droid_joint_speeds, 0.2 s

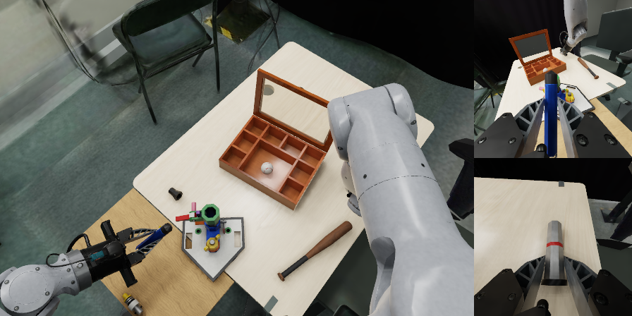R joints -10 -62 -105 -85 -129 -32 22, 271 -576 15, 32 -61 -72, -89 -46 0, 26. L joints 27 -30 16 -97 -42 -20 -27, 348 48 171, 11 -89 -44, -98 -3 -19, 20. Camera 91 -19 902, 41 -23 -88, -48 -88 0

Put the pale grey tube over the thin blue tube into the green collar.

[0.09, 0.01, -0.04, -0.08, -0.02, -0.01, 0.01, 1.00, 0.00, 0.00, 0.00, 0.00, 0.00, 0.00, 0.00, 1.00]
